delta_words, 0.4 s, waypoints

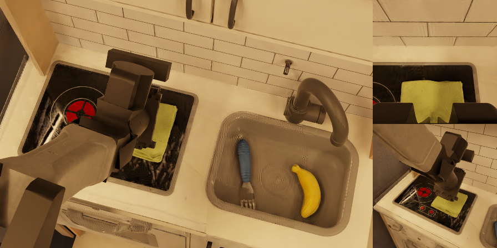R -79 880 330, 16 80 58, 97 0 -26, 10. Camera 915, 0 93 36, 100 0 0

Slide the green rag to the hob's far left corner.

R left 16 down 26 away 2 tipnear 1 cw 1 close 1
